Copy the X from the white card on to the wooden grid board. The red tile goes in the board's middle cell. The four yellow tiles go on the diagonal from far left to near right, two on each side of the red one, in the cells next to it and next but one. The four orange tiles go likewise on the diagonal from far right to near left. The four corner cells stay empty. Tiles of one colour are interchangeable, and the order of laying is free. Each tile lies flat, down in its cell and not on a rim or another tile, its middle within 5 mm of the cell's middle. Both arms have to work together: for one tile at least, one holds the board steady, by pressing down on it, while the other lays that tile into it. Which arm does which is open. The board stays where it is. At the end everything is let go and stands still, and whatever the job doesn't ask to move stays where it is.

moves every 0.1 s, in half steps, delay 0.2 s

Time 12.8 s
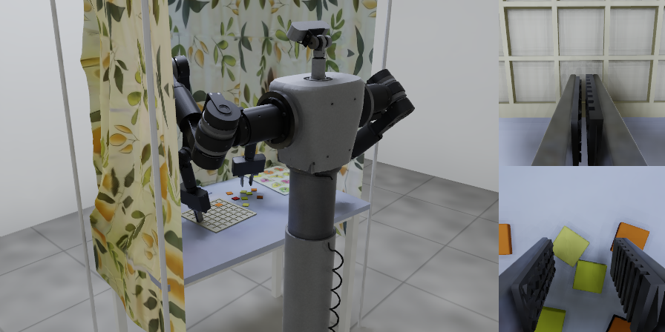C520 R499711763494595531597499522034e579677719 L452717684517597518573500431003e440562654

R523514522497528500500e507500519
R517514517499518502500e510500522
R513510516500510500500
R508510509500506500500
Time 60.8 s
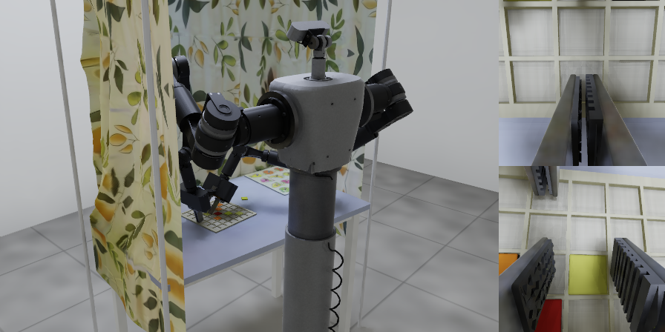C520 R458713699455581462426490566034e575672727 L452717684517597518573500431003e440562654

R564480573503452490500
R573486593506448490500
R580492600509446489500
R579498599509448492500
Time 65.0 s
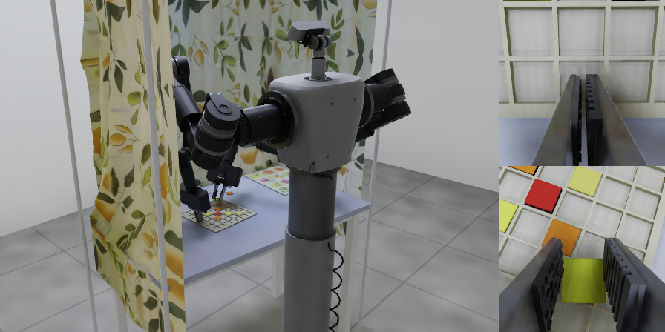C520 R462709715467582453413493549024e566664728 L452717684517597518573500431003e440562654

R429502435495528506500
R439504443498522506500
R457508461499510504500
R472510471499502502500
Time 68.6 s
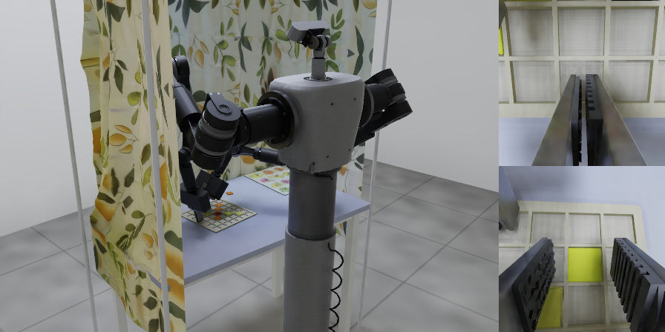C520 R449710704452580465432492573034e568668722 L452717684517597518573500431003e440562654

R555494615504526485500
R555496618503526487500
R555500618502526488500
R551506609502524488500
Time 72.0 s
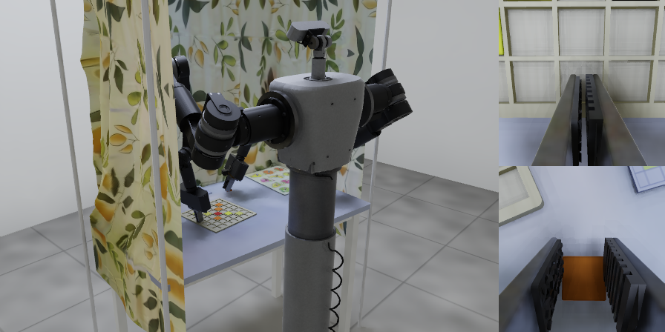C520 R474711750459589483460499592024e583671739 L452717684517597518573500431003e440562654

R486492393498480509500
R484492386498478509500
R483494381499478510500e492520438
R483494375499478510500e492518435
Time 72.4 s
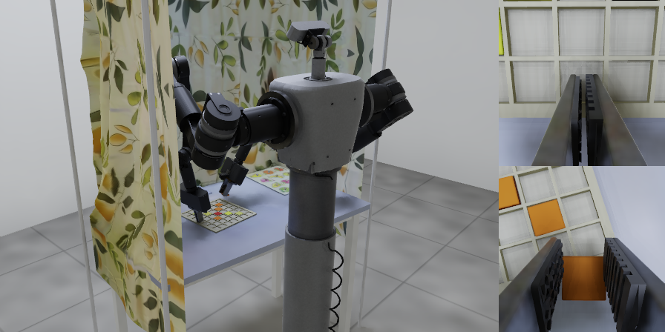C520 R471710729456587477448496585024e583675731 L452717684517597518573500431003e440562654

R484496371495480509500
R481498374497480510500
R483500384498482509500
R487502389498482506500
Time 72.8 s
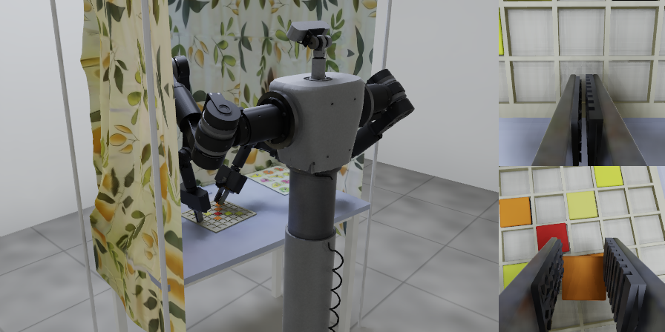C520 R467709703454583469436493577024e581678720 L452717684517597518573500431003e440562654

R488504406498486506500
R489506417499490504500
R492508441499494502500e494498492
R494508461e496498505
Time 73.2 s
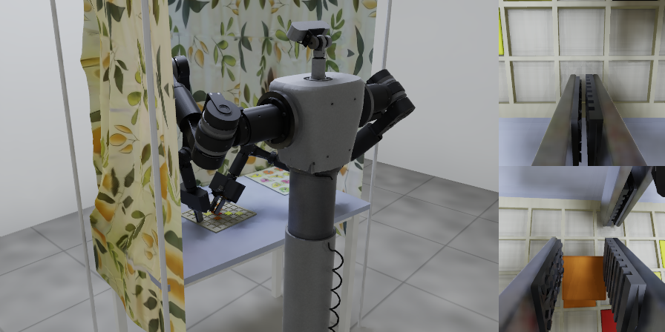C520 R465709683453581463429491570024e580679712 L452717684517597518573500431003e440562654

R503516487
R511518499
R512514502
R509512502
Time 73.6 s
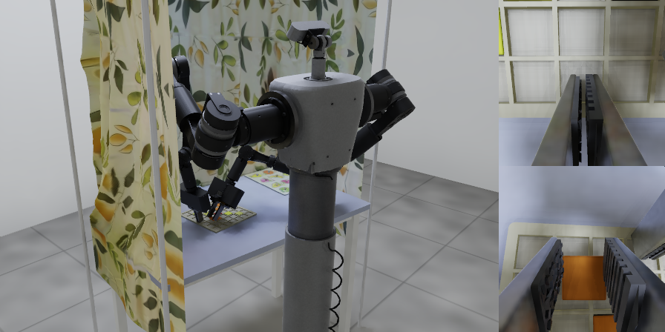C520 R465712678454580463428491569024e580680711 L452717684517597518573500431003e440562654

R504506501e506500518
Re500498518
R499502504
hold
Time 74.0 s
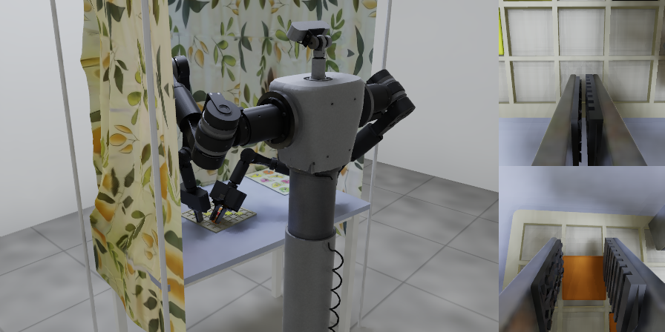C520 R467714677454581462428491569024e582680712 L452717684517597518573500431003e440562654

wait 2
R503504500
R504510501502502501500
R507512501
R508510499
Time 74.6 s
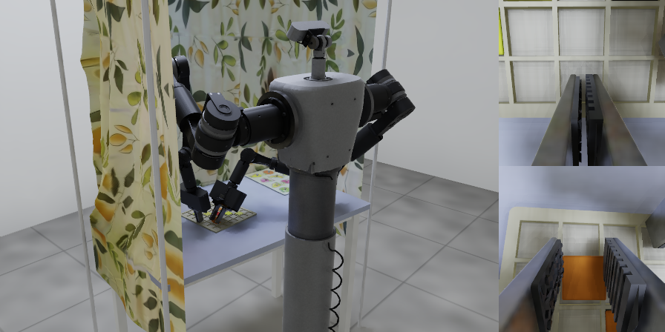C520 R466714678453580463428490569024e582681713 L452717684517597518573500431003e440562654

R507508501e507502519
R508504499e507500522
R506504505
hold
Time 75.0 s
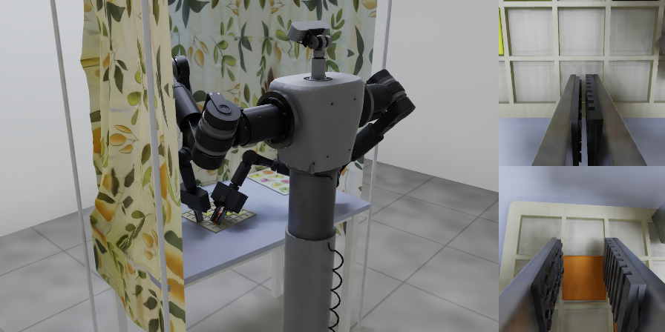C520 R467716678453580463429490569024e584681714 L452717684517597518573500431003e440562654

hold
hold
R500502500500500500514
R500502500500500500510
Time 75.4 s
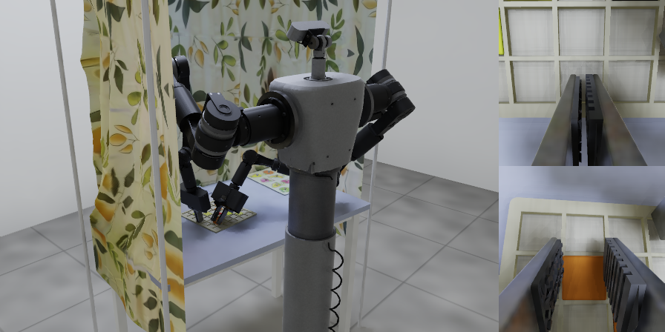C520 R468716678452580463429490569024e584681715 L452717684517597518573500431003e440562654

hold
hold
hold
hold
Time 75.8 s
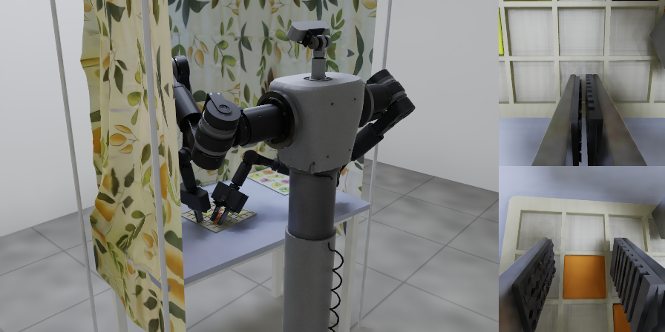C520 R468716678452580463429489569034e584681716 L452717684517597518573500431003e440562654

hold
R498486499 L501488498
R500472497 L504472498
R498460506501500498500 L500464500499498502505
R498452514502500494500 L497462500497498503505
R500442540503500490514 L493452496496502505523
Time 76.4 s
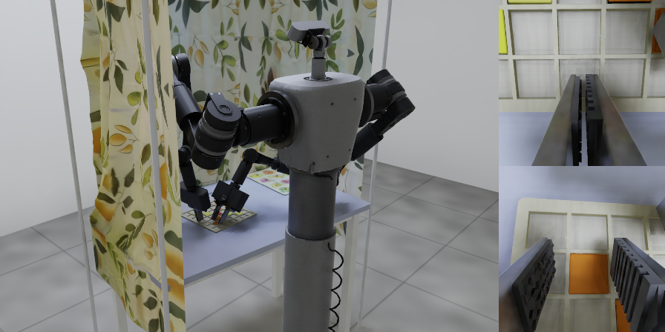C520 R469713678455581463428491569034e582680717 L453713684516597517573500432004e442558654

R502434559503500487514e456456555 L487442491495502506522
R502436572506500487521e458452562 L481438489494500508536
R504442582506500487517 L479436485495500509529
R502450578505502488518 L479444485496502507535
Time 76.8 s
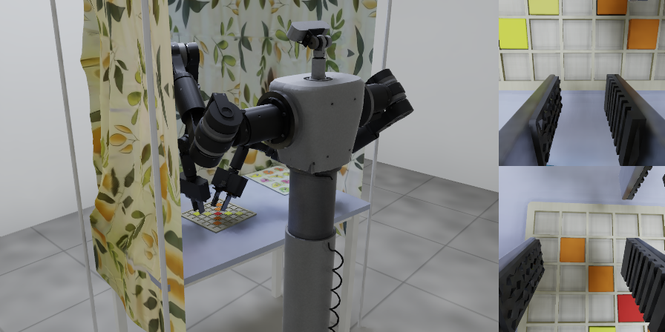C520 R470700688463586466427496568060e575673725 L451702681514598513573499432042e451549653

R501460569505502491513 L480452486496500505521
R503472549501500496505 L483466489497500503510
R500482534 L487478494
R501492517 L494490498
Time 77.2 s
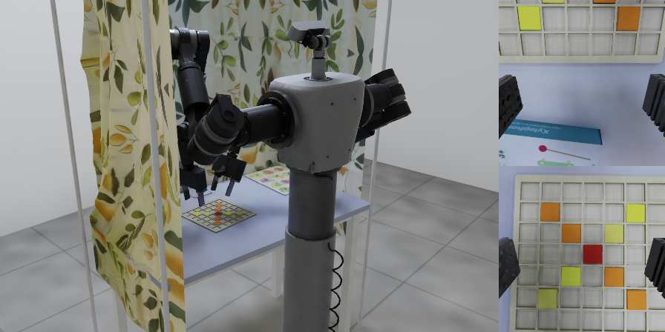C520 R471693700469589467427500569078e570666733 L448693678510599510573499431078e458541650

R500498506
hold
hold
hold
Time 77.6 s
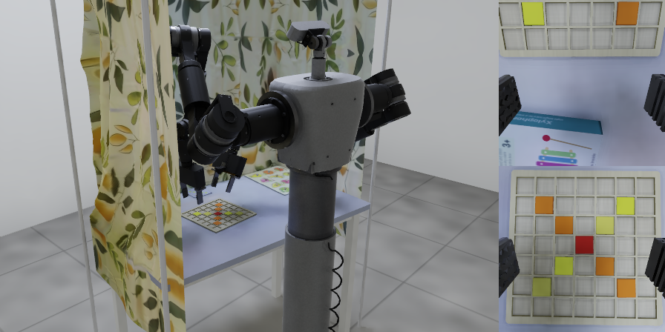C520 R472691704469589467428500569079e570665735 L447692678510599510573499431080e459539649

hold
hold
hold
hold
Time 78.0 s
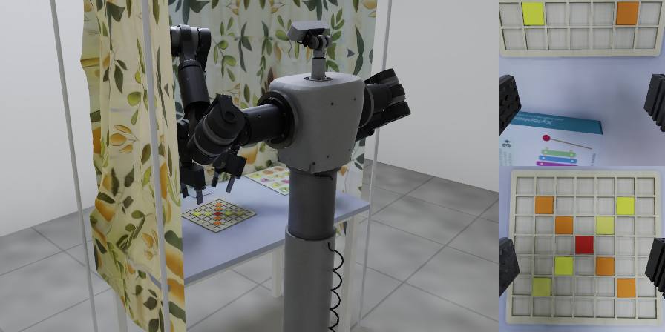C520 R472691704469589467428500569079e570665735 L447692678510599510572500431080e459539649

hold
hold
hold
hold
